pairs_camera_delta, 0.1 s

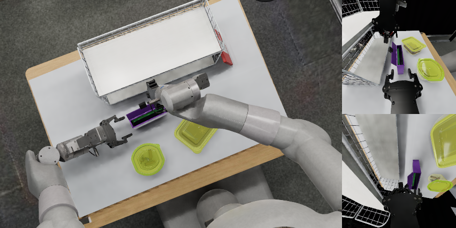R -63 -59 1245, -33 -5 94, 35 92 18, 0. L -151 45 1290, 80 -33 50, 42 90 -7, 51. Camera 1378, 0 -8 -100

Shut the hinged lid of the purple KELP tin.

R: position x=+0 y=+1 z=+0 rotation rx=-0.1 ry=-0.1 rz=-0.1 | L: position x=+6 y=-3 z=+4 grip=+1
